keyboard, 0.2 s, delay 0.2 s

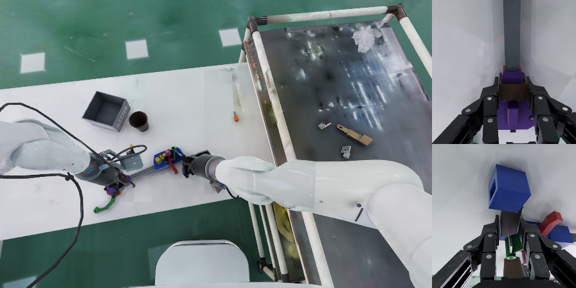R -69 789 194, -43 85 30, -68 -8 -73, 24. L -295 789 116, 1 100 0, 42 -1 -91, 31. Camera 809, 5 95 32, 100 -5 0

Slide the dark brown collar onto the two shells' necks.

R> a1 x9 L> a1 x31
